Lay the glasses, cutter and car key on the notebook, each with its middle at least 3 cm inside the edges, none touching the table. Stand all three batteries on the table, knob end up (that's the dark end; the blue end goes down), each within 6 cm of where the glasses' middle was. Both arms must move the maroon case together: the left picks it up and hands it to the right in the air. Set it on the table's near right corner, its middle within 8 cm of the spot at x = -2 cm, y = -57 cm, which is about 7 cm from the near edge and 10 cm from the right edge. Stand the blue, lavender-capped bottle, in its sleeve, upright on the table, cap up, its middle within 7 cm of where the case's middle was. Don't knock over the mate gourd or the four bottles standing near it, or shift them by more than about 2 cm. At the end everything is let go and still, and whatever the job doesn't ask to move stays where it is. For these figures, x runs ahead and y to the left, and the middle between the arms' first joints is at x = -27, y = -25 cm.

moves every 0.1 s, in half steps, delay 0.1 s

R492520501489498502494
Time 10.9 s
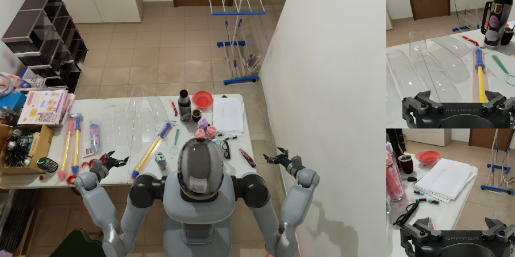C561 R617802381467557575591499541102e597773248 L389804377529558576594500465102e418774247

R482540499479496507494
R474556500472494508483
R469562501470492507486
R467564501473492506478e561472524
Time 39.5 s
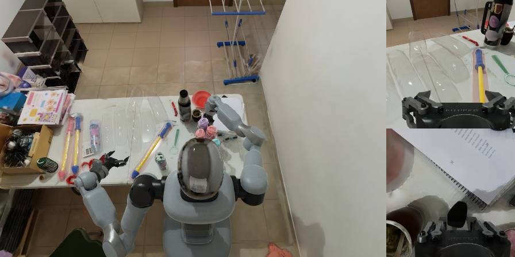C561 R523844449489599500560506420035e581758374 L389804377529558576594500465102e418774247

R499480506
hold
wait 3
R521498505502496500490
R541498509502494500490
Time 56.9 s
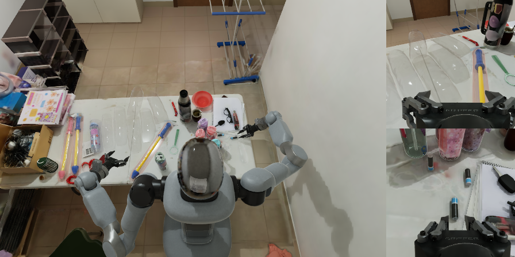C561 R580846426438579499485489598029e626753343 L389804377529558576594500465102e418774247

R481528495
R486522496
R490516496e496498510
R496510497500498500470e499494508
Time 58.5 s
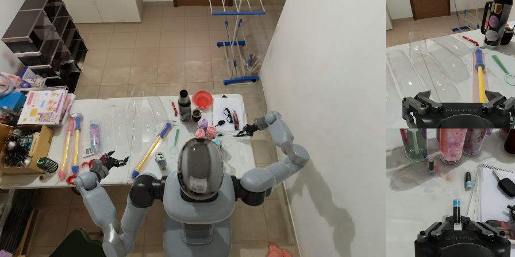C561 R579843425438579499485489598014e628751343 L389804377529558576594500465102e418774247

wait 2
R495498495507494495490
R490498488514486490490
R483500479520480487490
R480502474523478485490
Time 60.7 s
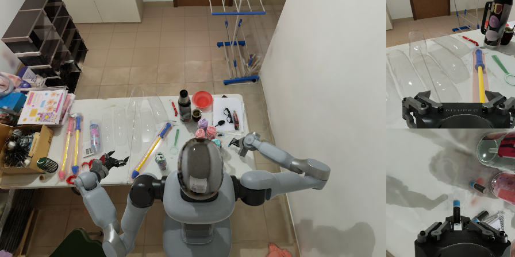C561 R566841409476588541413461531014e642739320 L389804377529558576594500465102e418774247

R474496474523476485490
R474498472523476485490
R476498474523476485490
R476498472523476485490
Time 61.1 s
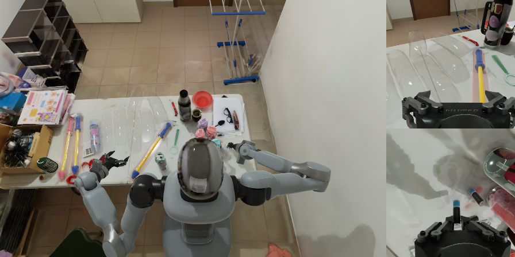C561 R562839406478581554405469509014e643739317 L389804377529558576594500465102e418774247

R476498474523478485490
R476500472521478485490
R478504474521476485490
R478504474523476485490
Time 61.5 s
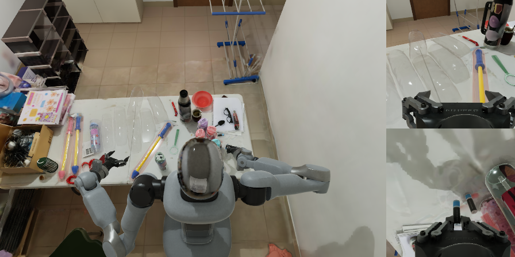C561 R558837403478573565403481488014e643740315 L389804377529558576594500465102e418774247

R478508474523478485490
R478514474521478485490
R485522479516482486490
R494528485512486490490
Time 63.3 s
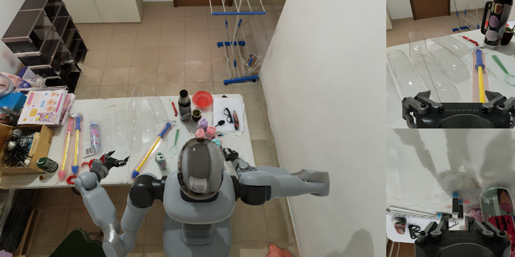C561 R554836396473562574406501465029e643741312 L389804377529558576594500465102e418774247

R498484500
hold
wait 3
R498496512497492495500
R498496522493484491500
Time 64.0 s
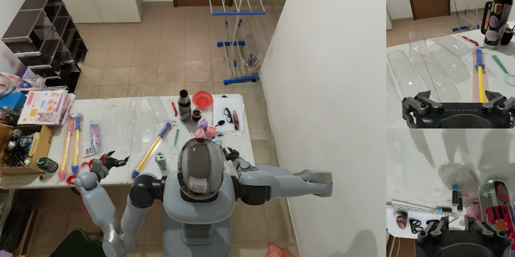C561 R554833396472562573407501464029e644738311 L389804377529558576594500465102e418774247

R500490538492478485500
R503494545491474482500
R502490549491472482500
R503494547491472482500
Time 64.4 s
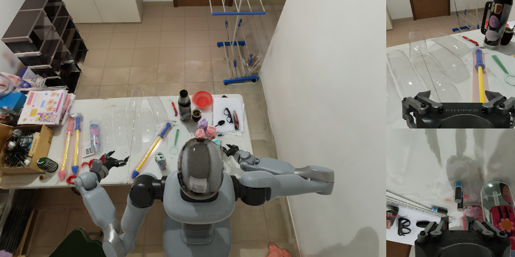C561 R553833401467571562415507447029e644736314 L389804377529558576594500465102e418774247

R497494546491472482500
R497498544491472482500
R495498544491472482500
R497502542489472480500
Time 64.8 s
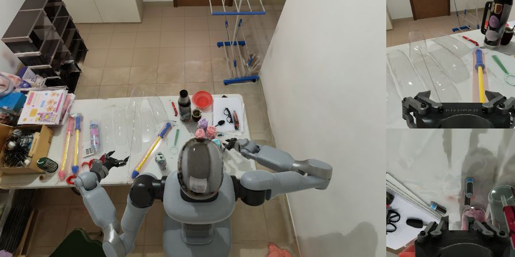C561 R552833408465580548430512429029e643736321 L389804377529558576594500465102e418774247

R496502540489472482500
R494504538489474482500
R494506538489474480500
R490506535489472482500
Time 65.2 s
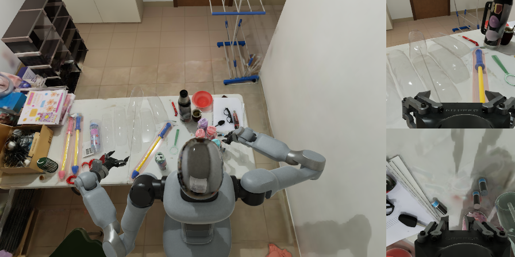C561 R551834415468589533449513415029e639737333 L389804377529558576594500465102e418774247

R493508533489472482500e464470585
R495510532487474480500e457460590
R495508534489472478500
R493508533489472480500
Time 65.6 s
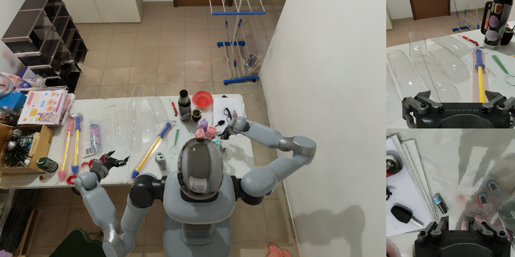C561 R549836420475595518469510405029e631732350 L389804377529558576594500465102e418774247

R491510529487472480500
R493510529487474480500e427446586
R493510529487474480500e420440584
R501508531489474478500
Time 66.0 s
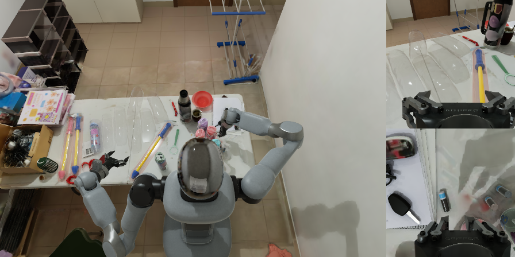C561 R546838424486599504490502401029e618725366 L389804377529558576594500465102e418774247

R500506522494484485500
R499506516496488489500
R498506512494486489500e444466535
R496504514494486489500e439462537
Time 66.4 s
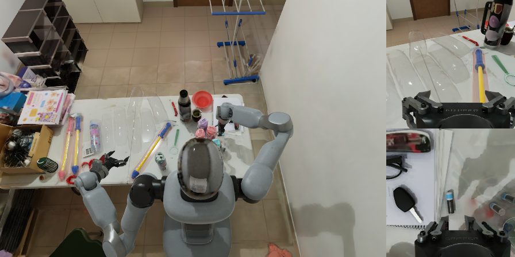C561 R546839427495600498502498400029e608720375 L389804377529558576594500465102e418774247

R503502517496486489500
R502506512495488491500
R498506512495488491500
R496504512495488491500e448486522
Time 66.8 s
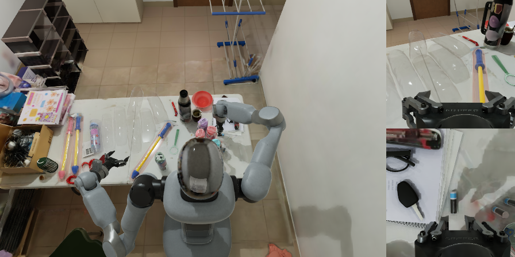C561 R545840429502600493511493401029e597715381 L389804377529558576594500465102e418774247

R498502510497494493500e461484516
R505500509
R504500503
hold
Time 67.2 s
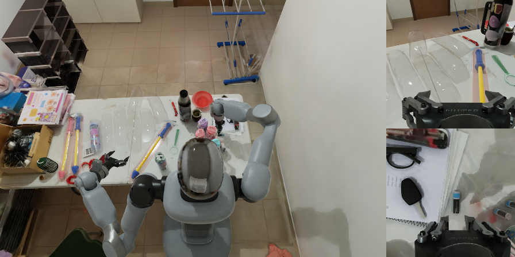C561 R544840431507599491516490402029e590713383 L389804377529558576594500465102e418774247

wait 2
R504512499
R507524497
R509536495500504500500
R509542493
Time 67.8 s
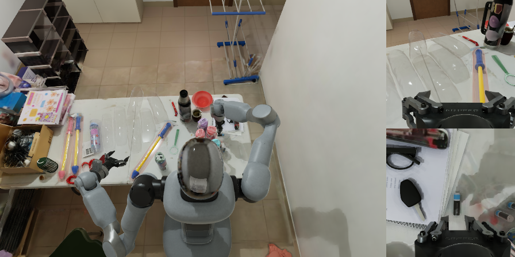C561 R545842431507599491516490402029e590714383 L389804377529558576594500465102e418774247

R507538495500504500500
R505534495
R501526496
R501520496
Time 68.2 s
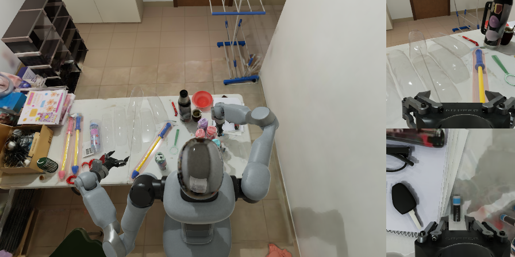C561 R546849430506599491513490401029e590719383 L389804377529558576594500465102e418774247

R500512498500500500470
R500506500500500500470
R500504500500500500482
R500504500500500500487
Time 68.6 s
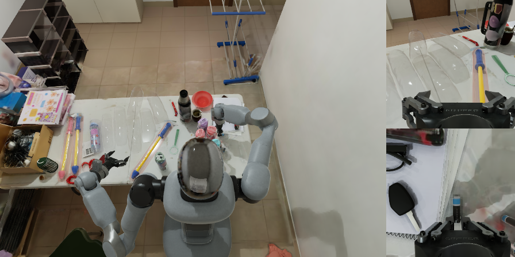C561 R546851430506599491513490401014e590720383 L389804377529558576594500465102e418774247

R500504498500500500487
R500504498500500500487
R500490500
R498476500
R500458502
R497450504
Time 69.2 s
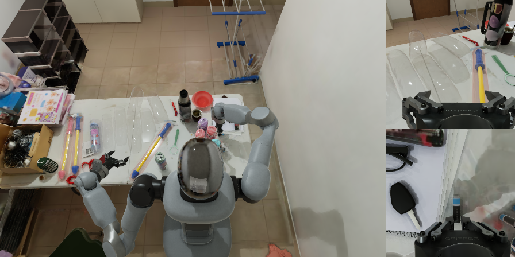C561 R546849430506599491513490401014e590719383 L389804377529558576594500465102e418774247

R497468504
R498488502
Re496494501
hold
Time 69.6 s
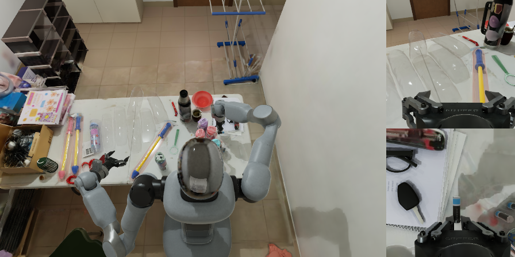C561 R546843430506599491513490401014e591715383 L389804377529558576594500465102e418774247

hold
hold
hold
R503500492500502510490
R508498485503506521490
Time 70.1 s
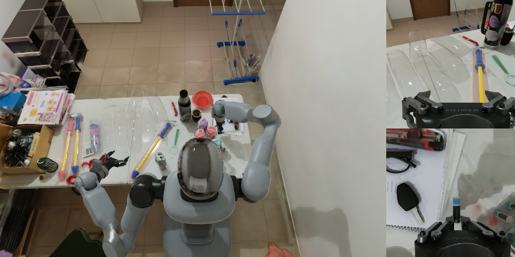C561 R546843430505599491513490401014e593714382 L389804377529558576594500465102e418774247

R520496477505512529490
R517494470504512535490
R518496466504512537490
R516498466504512535490
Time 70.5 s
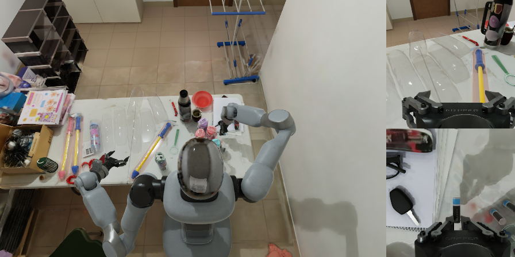C561 R548842426483598496508497400014e610715373 L389804377529558576594500465102e418774247

R518498464504512535490
R518496466504510537490
R522498467504512535490
R521498469504514535490
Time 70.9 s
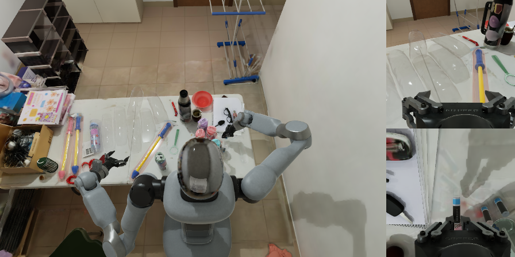C561 R551840421457590502500502400014e626718359 L389804377529558576594500465102e418774247

R520496467504512535490
R521498469504512535490
R521498469504512535490
R527502472502514535490
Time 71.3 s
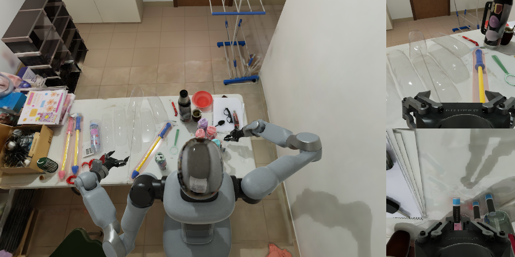C561 R554838415435575510492506401014e635723346 L389804377529558576594500465102e418774247

R527502472502514535490
R529502470505512533490
R529502470505512533490
R529504472505512533490e508546461
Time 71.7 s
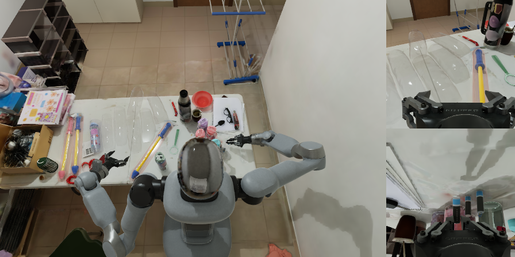C561 R557836410420557517483506402014e639727339 L389804377529558576594500465102e418774247

R527508468503512533490e505560454
R527508470503514533490
R527512472503512533490
R530510475506516537490e461660364
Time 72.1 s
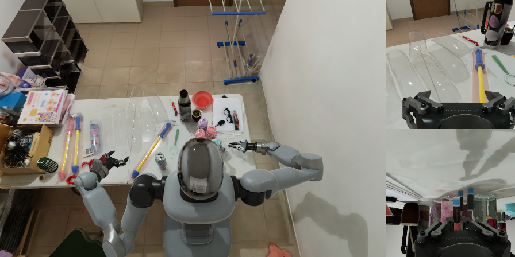C561 R560836404410535525475504403014e640739329 L389804377529558576594500465102e418774247

R532522477504516535490e437662374
R538534476503518531490e424650393
R539540482501516520490e437606427
R530538491497512508490e459558463
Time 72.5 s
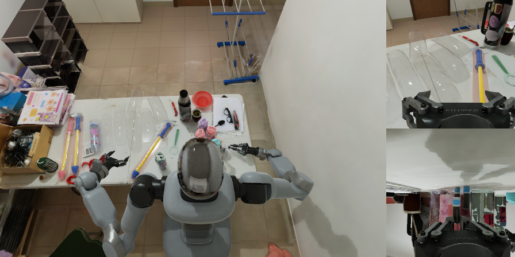C561 R562838401406514530470502405014e631764312 L389804377529558576594500465102e418774247

R514516502498506500517
R506502503500502500517
R501504496500500500514
R501504496
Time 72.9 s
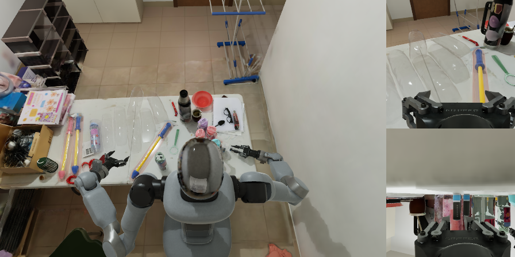C561 R564841401407513534466501406026e627771308 L389804377529558576594500465102e418774247

R503504496
R503504496
R503502496
R505488495
R509476493
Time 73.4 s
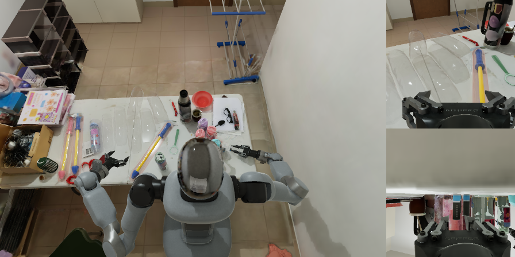C561 R564841401407513534466501406029e627771308 L389804377529558576594500465102e418774247

R517460495
R517452493e517480468
R511470494e508492475
R503490494
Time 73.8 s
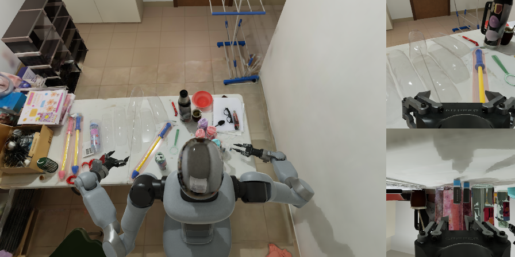C561 R567833400407513534466501406029e630767304 L389804377529558576594500465102e418774247

R501502494
R503502496
R503502496
hold
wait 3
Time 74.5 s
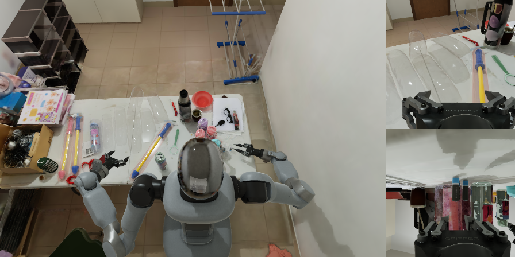C561 R567832399407513534466501406029e630766303 L389804377529558576594500465102e418774247

L479512495498502502500
L457524489493504503500
L442532485491504503500
L440534482491504503500e445460499
L438536482491504505500e444456497
